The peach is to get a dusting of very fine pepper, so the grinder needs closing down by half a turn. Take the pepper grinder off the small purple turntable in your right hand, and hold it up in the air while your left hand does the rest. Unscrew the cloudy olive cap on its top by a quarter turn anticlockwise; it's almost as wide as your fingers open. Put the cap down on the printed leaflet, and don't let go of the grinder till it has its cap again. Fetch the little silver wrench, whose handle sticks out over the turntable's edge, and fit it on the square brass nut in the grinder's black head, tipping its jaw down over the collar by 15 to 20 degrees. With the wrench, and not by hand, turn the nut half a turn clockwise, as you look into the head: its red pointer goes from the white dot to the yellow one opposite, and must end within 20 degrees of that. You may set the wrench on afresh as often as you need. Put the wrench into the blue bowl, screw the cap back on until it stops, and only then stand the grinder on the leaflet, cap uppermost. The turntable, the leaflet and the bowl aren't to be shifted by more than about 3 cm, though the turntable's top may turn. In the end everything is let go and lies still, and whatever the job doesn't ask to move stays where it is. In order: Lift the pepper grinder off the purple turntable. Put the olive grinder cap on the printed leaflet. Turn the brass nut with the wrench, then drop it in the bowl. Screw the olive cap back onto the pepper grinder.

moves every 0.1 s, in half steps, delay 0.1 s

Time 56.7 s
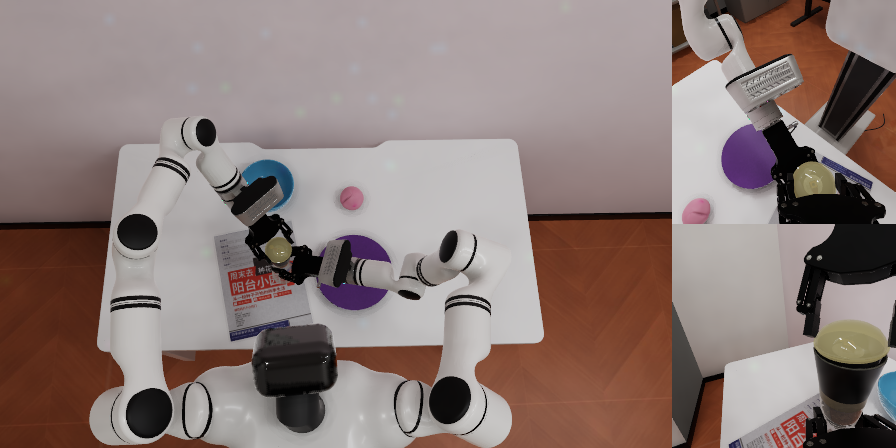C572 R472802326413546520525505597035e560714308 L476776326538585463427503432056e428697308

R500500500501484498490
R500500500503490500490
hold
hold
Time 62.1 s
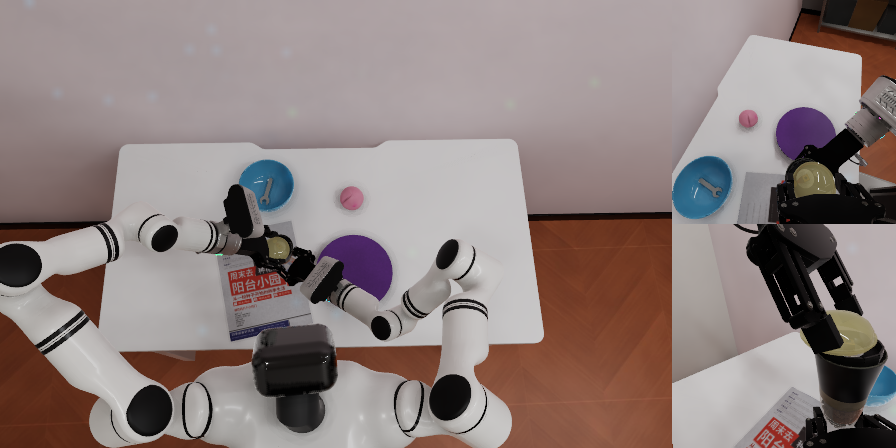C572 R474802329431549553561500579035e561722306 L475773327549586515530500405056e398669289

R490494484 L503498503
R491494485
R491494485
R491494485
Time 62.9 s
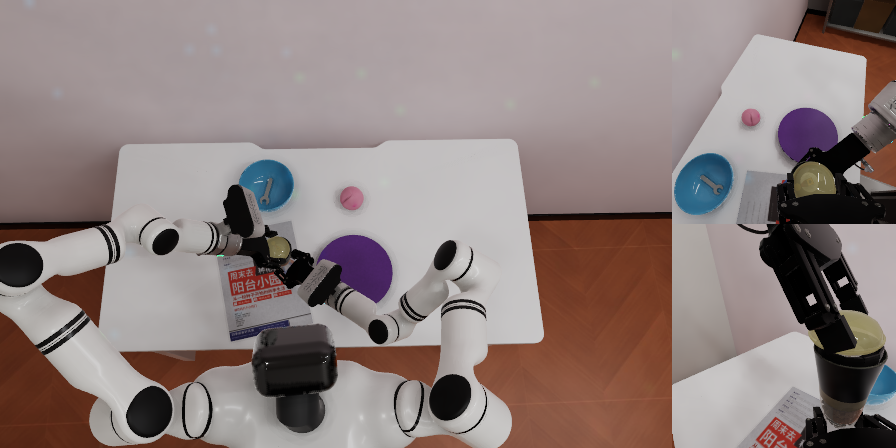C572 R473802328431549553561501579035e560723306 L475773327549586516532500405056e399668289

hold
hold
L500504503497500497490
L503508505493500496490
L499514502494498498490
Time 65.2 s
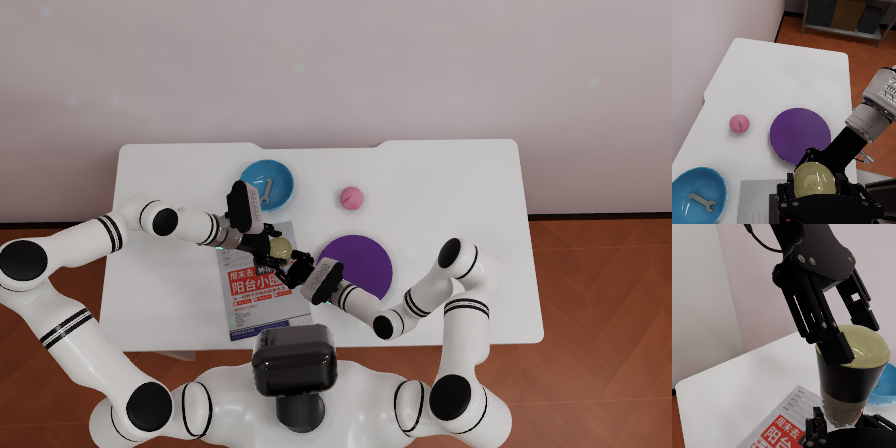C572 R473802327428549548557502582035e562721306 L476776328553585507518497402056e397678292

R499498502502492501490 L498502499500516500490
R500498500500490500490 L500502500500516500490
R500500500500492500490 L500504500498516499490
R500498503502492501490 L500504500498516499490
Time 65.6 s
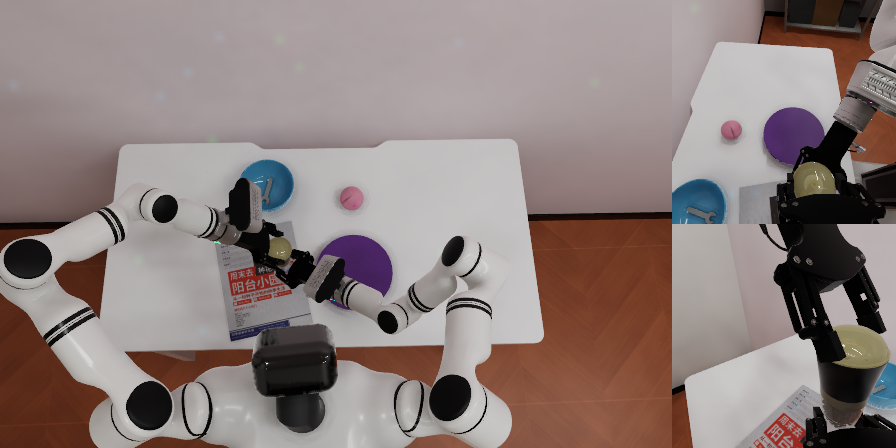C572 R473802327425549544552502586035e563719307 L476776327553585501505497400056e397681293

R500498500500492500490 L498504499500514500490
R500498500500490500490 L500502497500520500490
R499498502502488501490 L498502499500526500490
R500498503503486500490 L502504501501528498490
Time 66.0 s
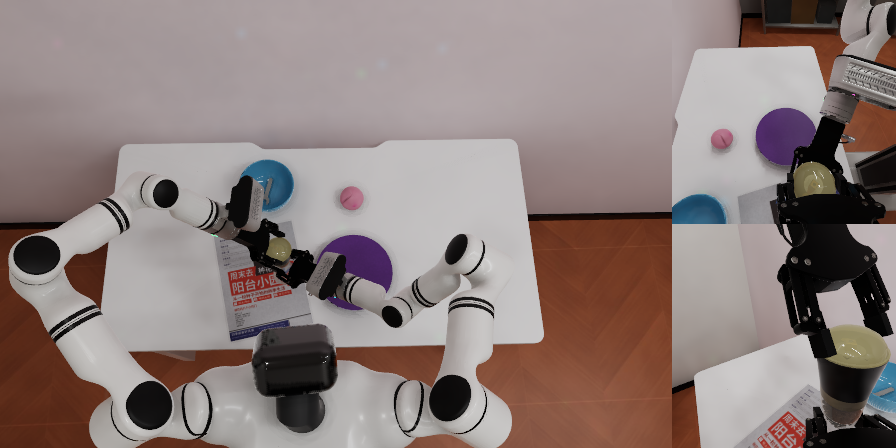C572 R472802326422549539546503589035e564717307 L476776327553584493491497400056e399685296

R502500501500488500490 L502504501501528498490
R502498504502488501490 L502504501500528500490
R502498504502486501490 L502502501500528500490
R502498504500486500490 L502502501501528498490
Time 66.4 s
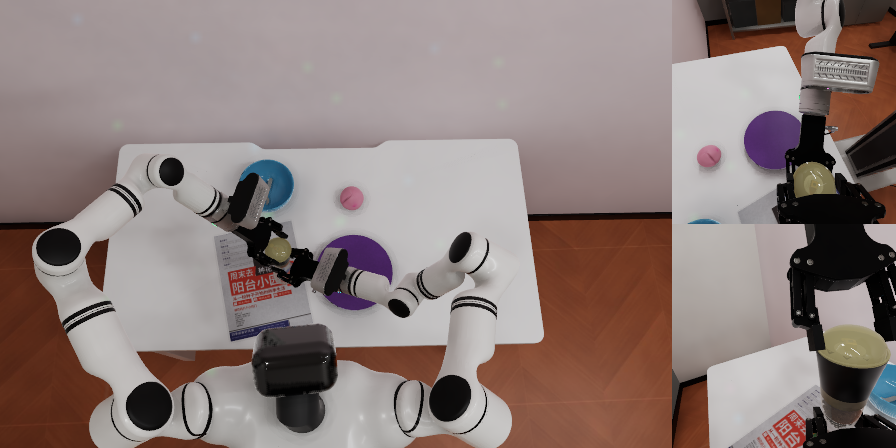C572 R472802326418549531538503593035e565715307 L476776327551584482470498405056e404690300

R502500504501488498490 L500504500501530498490
R502500504503488500490 L502504501500530500490
R503500503502488501490 L502504501502528501490
R502500504500490500490 L503504503502522501490
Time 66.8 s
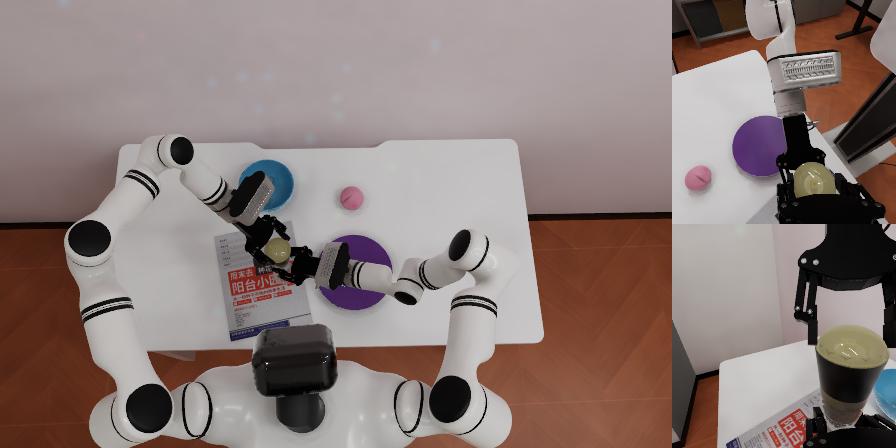C572 R472802326416548524528503596035e564713308 L476776326547583471450499414056e413694305

R502500504500494500490 L502504501500516500490
R502498504500494500490 L502504501501514498490
R502498504500494500490 L500502503503514500490
R501498506502496501490 L500502503502514501490
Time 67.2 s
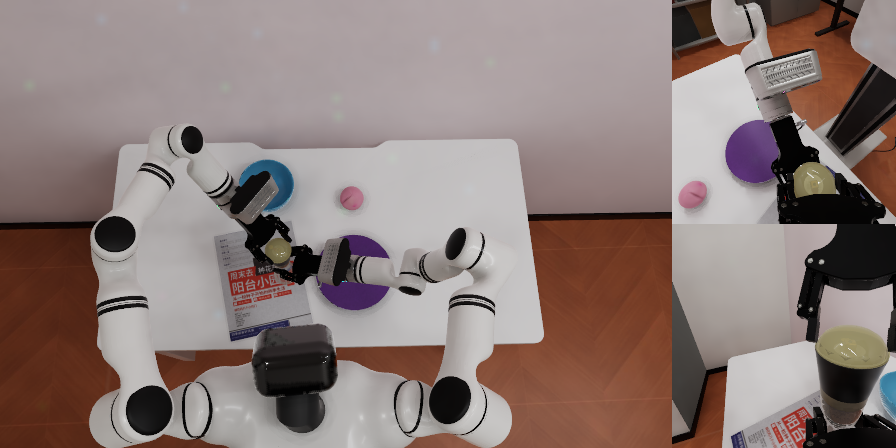C572 R472802326415549518522503597035e563712309 L476776326544583466439499421056e421697307

R500500503499496502490 L502504504502514501490
R502500501499496502490 L503504503502512501490
R502498504500496500490 L503504503502512501490
R500500500500500500490 L500500500500500500490
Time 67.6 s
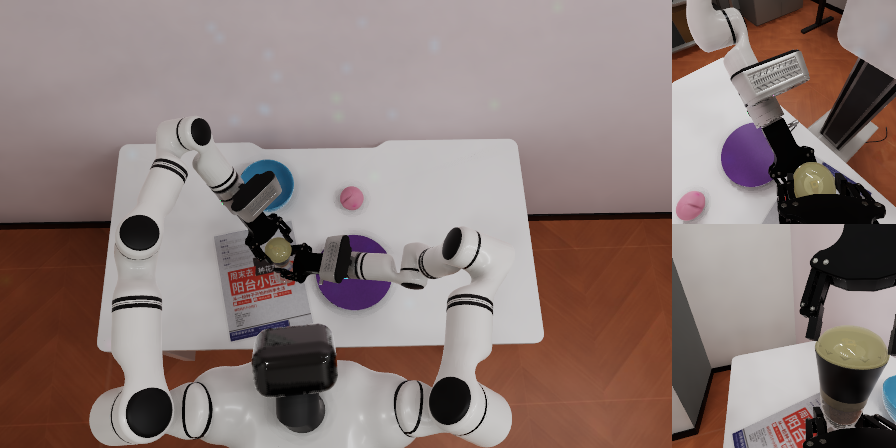C572 R472802326414548515519503598035e562712309 L476776326540583462432499427056e428699308

R500500500 L500500500500500500490
L496498505
R503502505 L501502506
R505502504 L501502506
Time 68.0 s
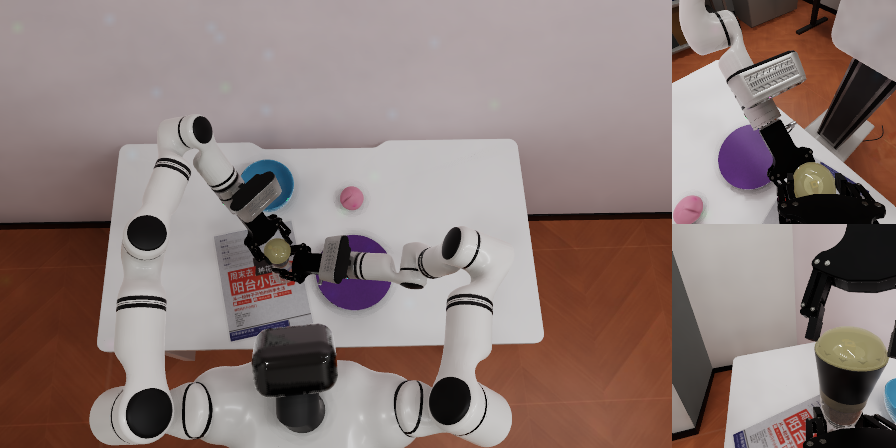C572 R472801326413548515518502598035e561712309 L475776325540583461431499428056e431699309

R505502504 L501502506
R503502503 L501502506
L501502506
L501502506
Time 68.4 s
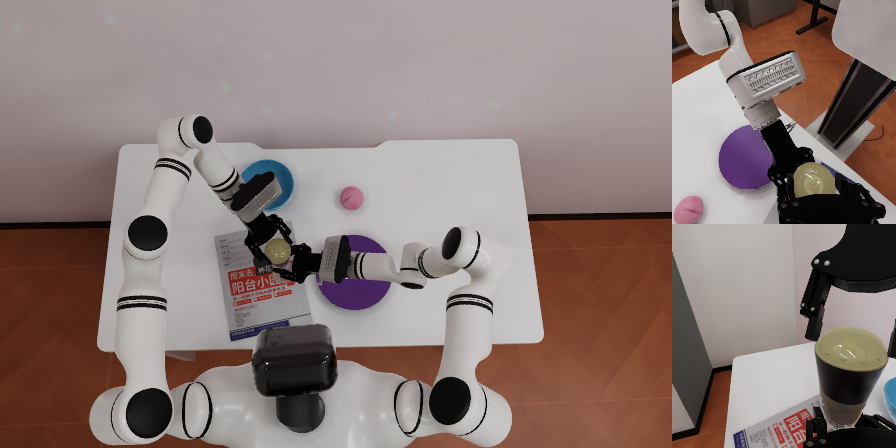C572 R472801326414548515519502598034e561712309 L475776325540583461430499428056e431699309

hold
hold
hold
L499500502500500500514
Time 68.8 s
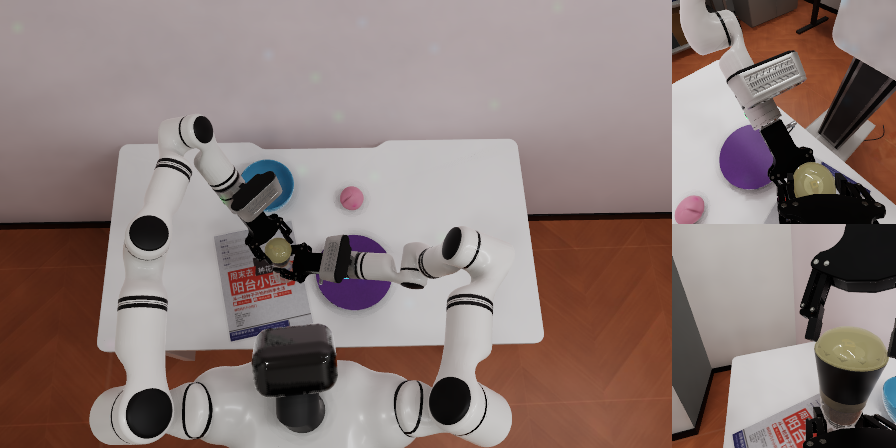C572 R472801326414548516519502598034e561712309 L476776326540583461430499428056e431700309

L499500502500500500507
L500500500500500500506
L504498493
L502498494
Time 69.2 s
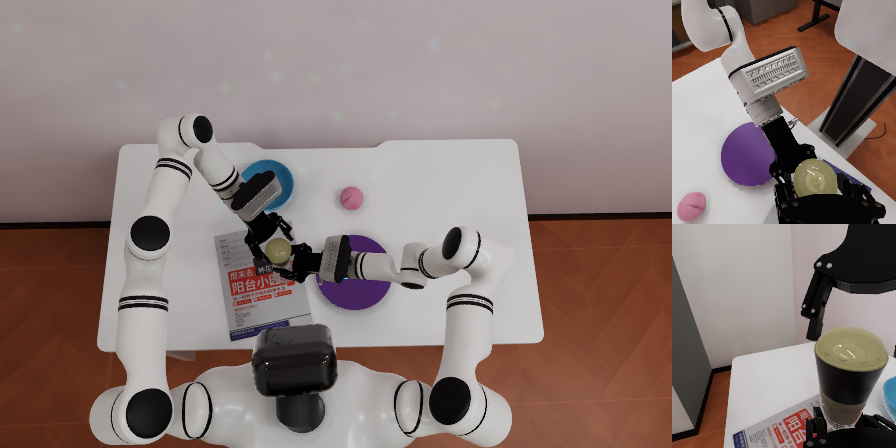C572 R472801326414548516519503598034e562712309 L475777327540584462431500428061e432700309

L500498497
L500498497
L501488496
L501478498
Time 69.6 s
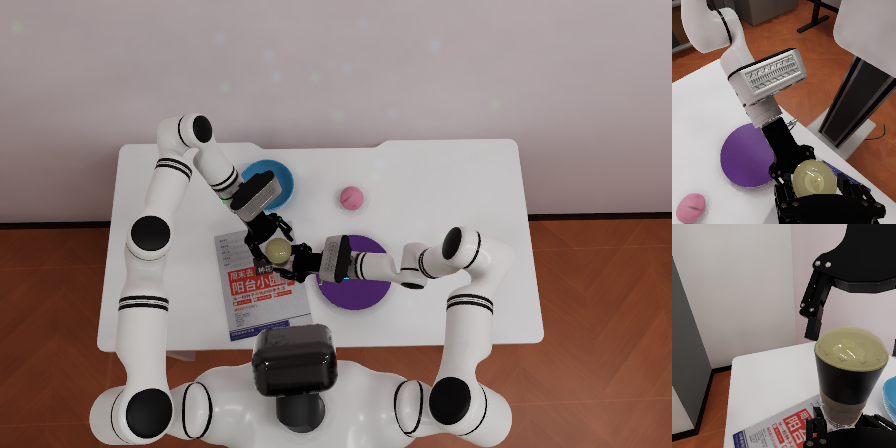C572 R472801326414548516519503598034e562712309 L475776326540583461431499428062e431699309

L488456493
L477442484e434446489
R496508502 L459444477
R490516502 L450452472
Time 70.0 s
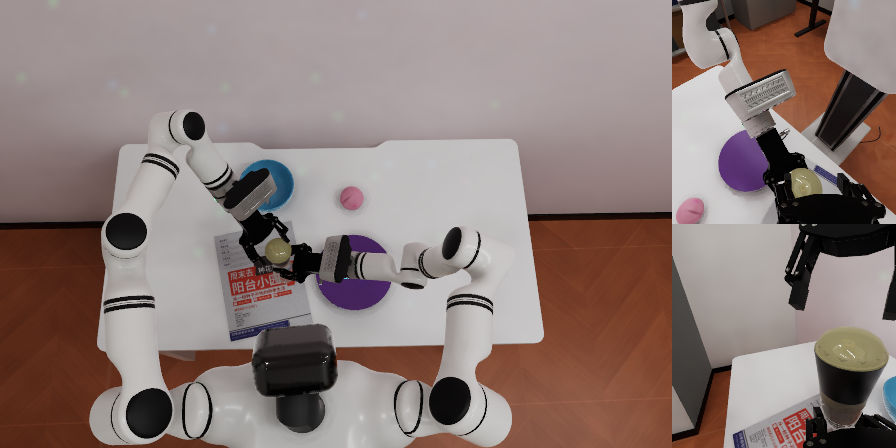C572 R472802326414548516519502598034e561712309 L473767323540583460430499428062e423692307

R489516501 L454460475
R483534502502504501490 L467470483
R478548505503506503490 L476480488
R480548499 L481486492
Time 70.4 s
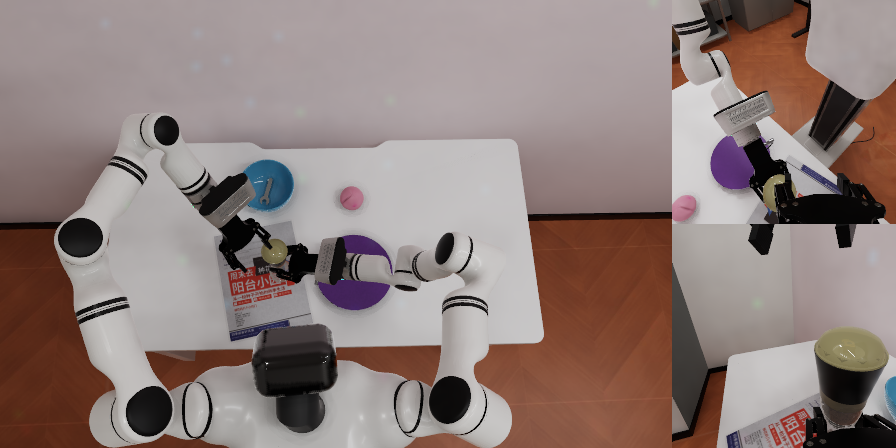C572 R469807327414547518520501598034e559717308 L465760317540583461430499428062e412685303

R486538499500504500490 L490492497
R491532498 L496498499
R496528499 L499500502
R497522500
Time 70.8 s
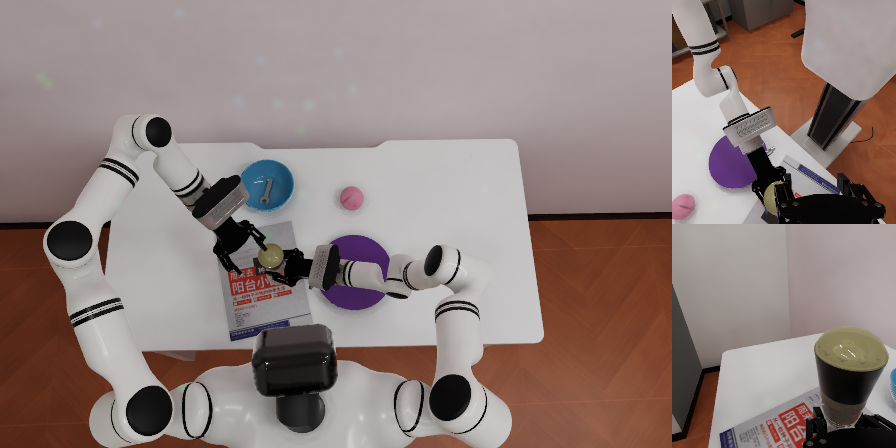C572 R467815327414547520523501597034e556726305 L463759316540583461430499428062e410684302

R496516499502500501490
R496514499
R497510497
R498508499
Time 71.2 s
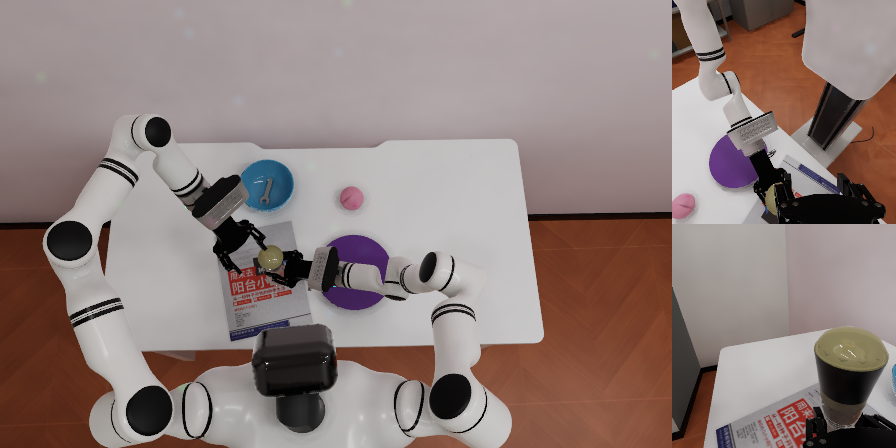C572 R466818327414547520523500597034e554730303 L463759317540583461430500428062e410684302

R500512500
R500512500
R498506499
hold
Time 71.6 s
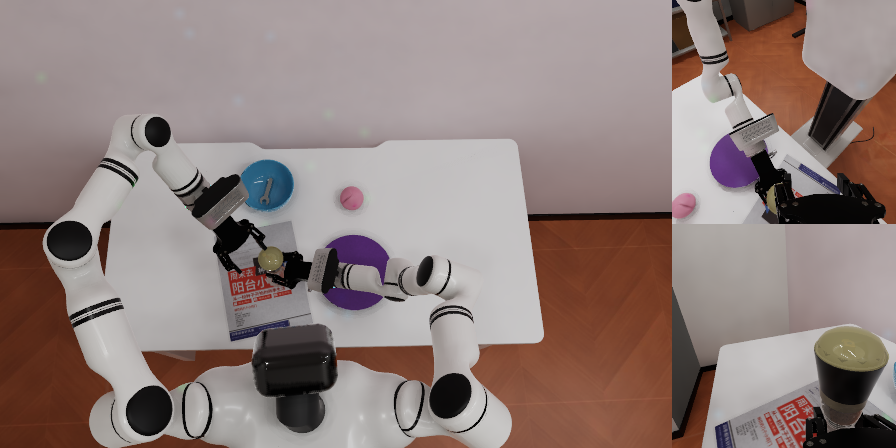C572 R466820327414547520523500597034e553732302 L463759317540583461431500428062e410684302

hold
hold
R500506500500502497490
R497512500498502493490
R497512500
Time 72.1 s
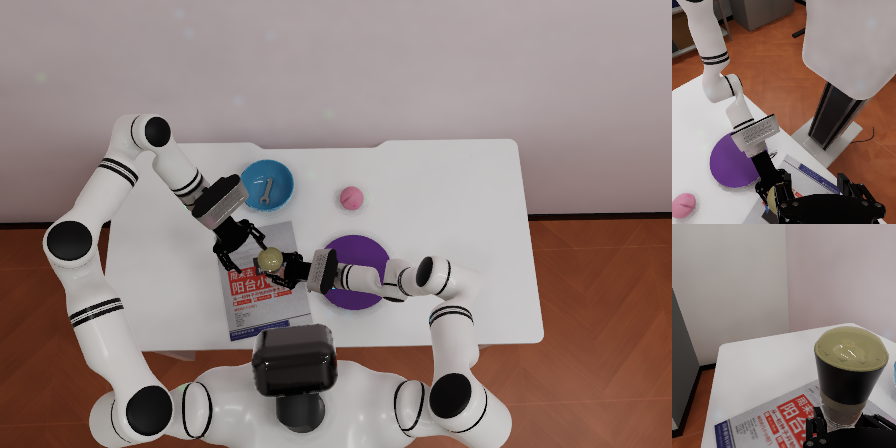C572 R466821327415548520523500597034e553732302 L463759317540583461431500428062e410684302

R499510502
R503516500
R504520498
R505524497
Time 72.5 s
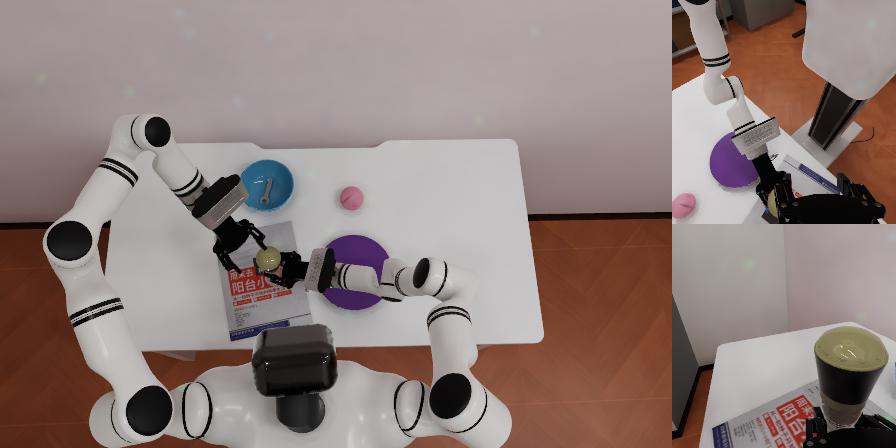C572 R465822328414547521524500597034e552733301 L463759317540583461431500428062e410684302

R500500500500500500490
R500500500
hold
R502504504
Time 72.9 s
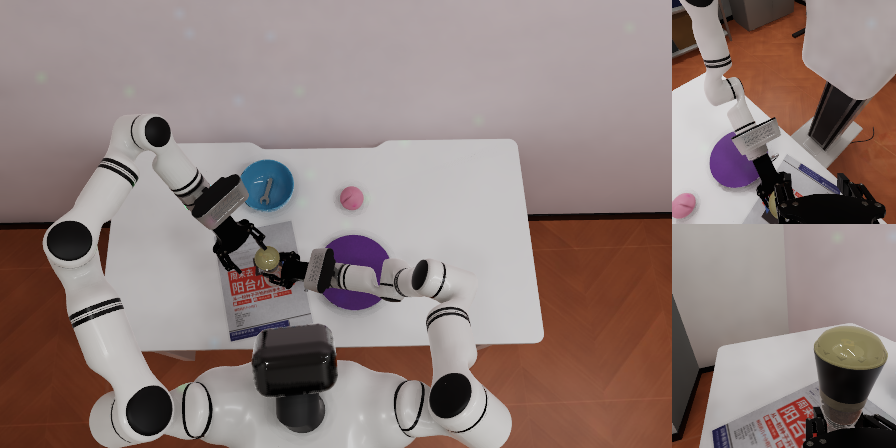C572 R464822328414547521524501597034e551733301 L463759317540583461431500428062e410684302

R502504501500500500528
R502504501500500500528
R503504500500500500524
R504504498501500498507
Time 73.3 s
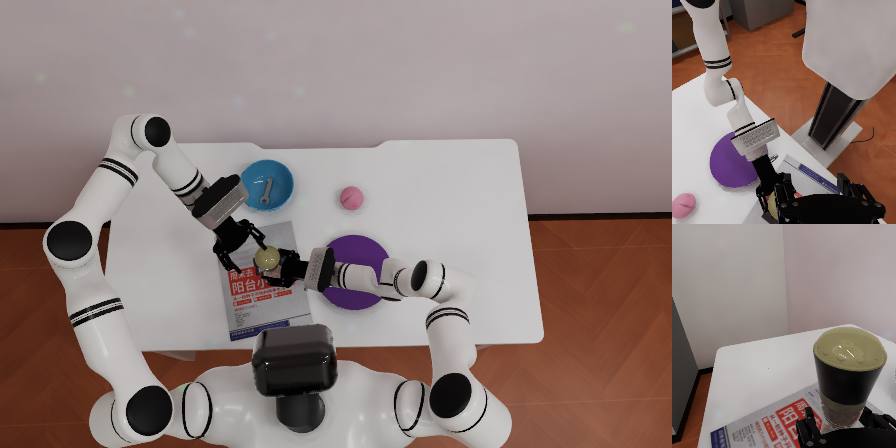C572 R464822328414546521524501597058e551734300 L463759317540583461431500428062e410684302

hold
hold
hold
hold
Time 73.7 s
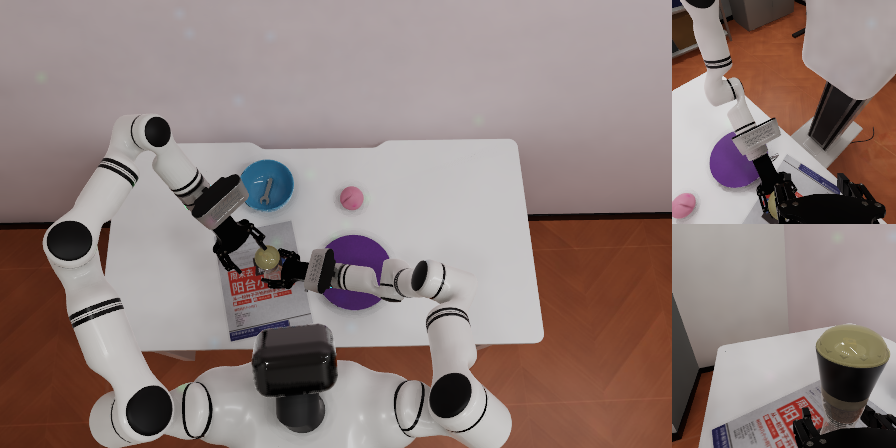C572 R464822328414547521524500597061e552734300 L463759317540583461431500428062e410684302

R511494499
R524486496
R546472491
R561460488
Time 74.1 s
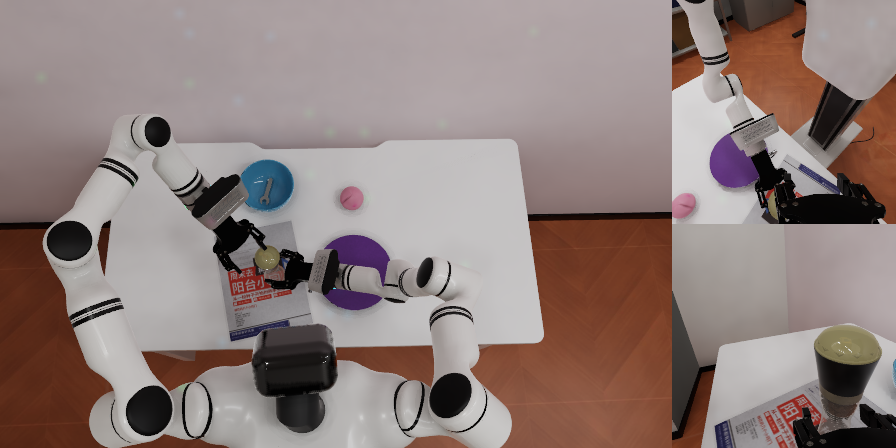C572 R468820326414547521523500597061e555731302 L463759317540583461431500428062e410684302

R573444490
R577432491
R562440497
R544456500
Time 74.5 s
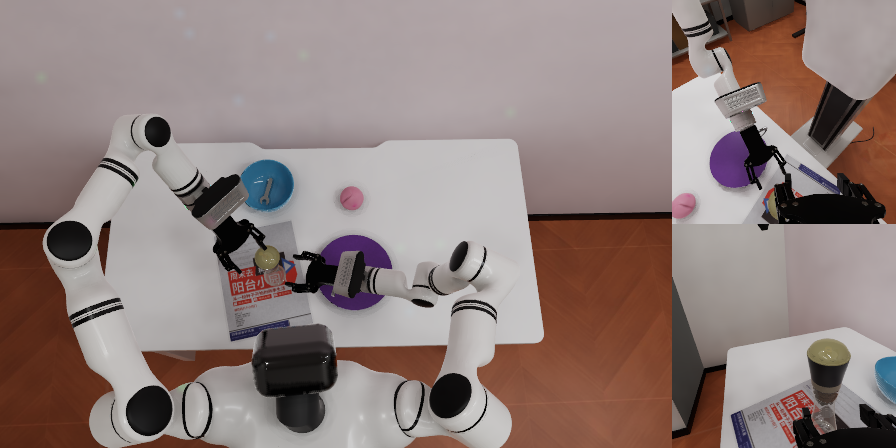C572 R481809323414547521524501597061e567720305 L463759317540583461431500428062e410684302

R521476499
R507492501
hold
R498498496
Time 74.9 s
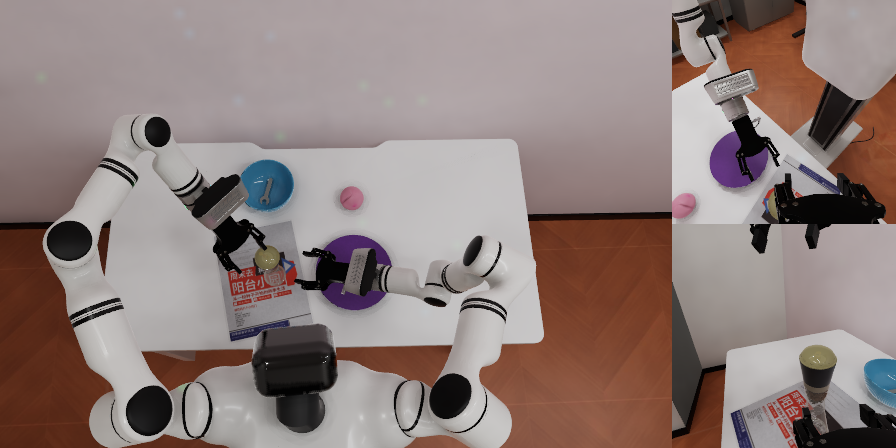C572 R486805323414547522525500597061e571715306 L463759317540583461431500428062e410684302

R498498496
R498498496
hold
hold
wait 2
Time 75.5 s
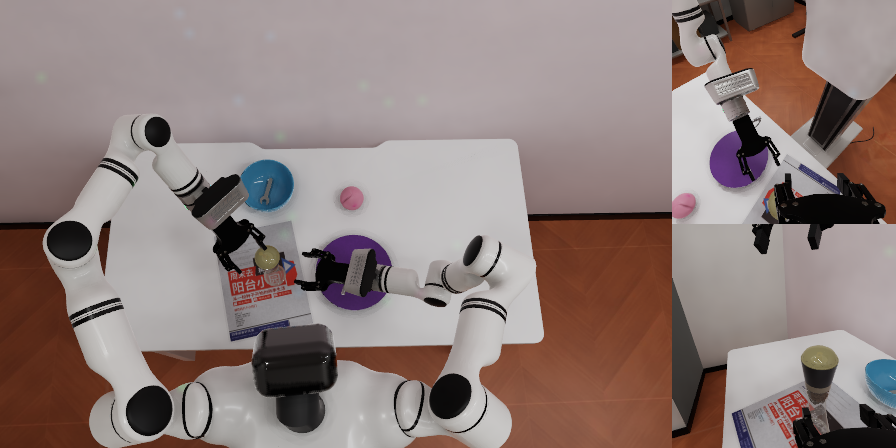C572 R485805323414547521524500597061e571715306 L463759317540583461431500428062e410684302

hold
hold
hold
hold
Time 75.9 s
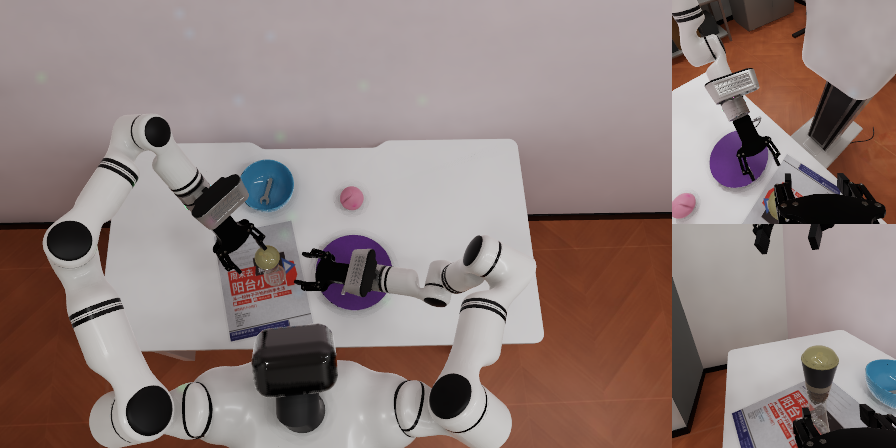C572 R485805323414547521524500597061e571715306 L463759317540583461431500428062e410684302

hold
hold
hold
hold
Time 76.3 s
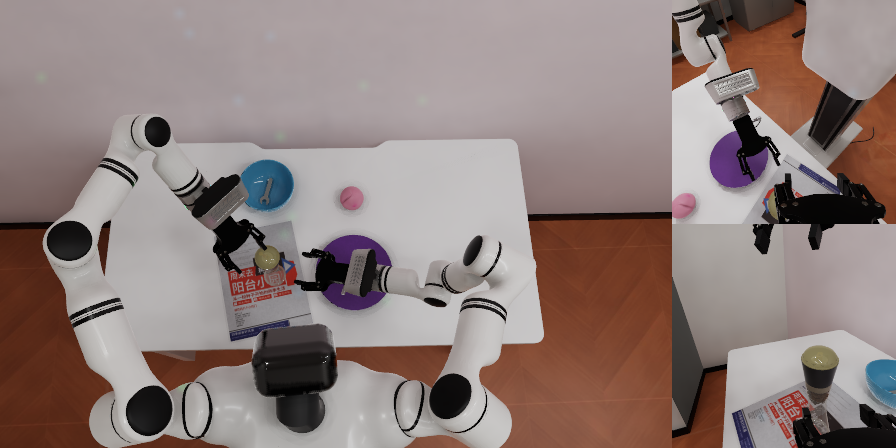C572 R485805323414547521524500597061e571715306 L463759317540583461431500428062e410684302

done
